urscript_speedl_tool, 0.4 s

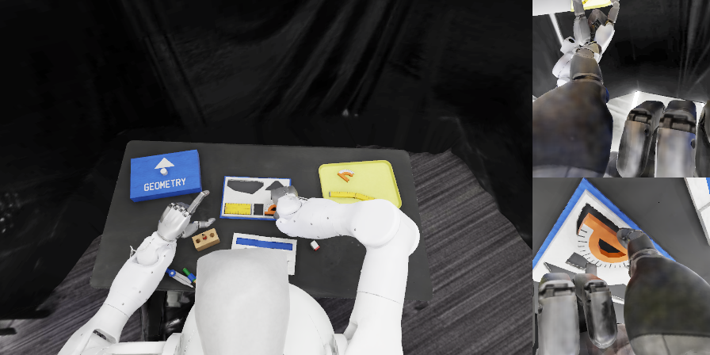R 45 1116 405, 2 100 -1, -5 -1 -100, 46, tips -49 -70 200, -48 -127 200, -22 -77 99, -3 -78 93, 16 -85 82. L -194 981 361, 70 35 63, -11 -81 57, 94, tips -63 42 199, -66 151 196, -28 75 100, -8 77 94, 9 86 86. Camera 1154, 0 90 43, 100 0 0

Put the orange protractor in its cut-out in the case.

speedl(in_tool([0.000, -0.001, 0.010, 0.01, 0.02, 0.02]), a=5) # right
rq_move(153) # right
set_thumb([0.000, 0.000, 0.000]) # right
set_index([0.000, 0.000, 0.000]) # right
set_middle([0.000, 0.000, 0.000]) # right
set_ring([0.000, 0.000, 0.000]) # right
set_little([0.000, 0.000, 0.000]) # right
speedl(in_tool([0.000, 0.000, 0.000, 0.00, 0.00, 0.00]), a=5) # left
rq_move(0) # left
set_thumb([0.000, 0.000, 0.000]) # left
set_index([0.000, 0.000, 0.000]) # left
set_middle([0.000, 0.000, 0.000]) # left
set_ring([0.000, 0.000, 0.000]) # left
set_little([0.000, 0.000, 0.000]) # left
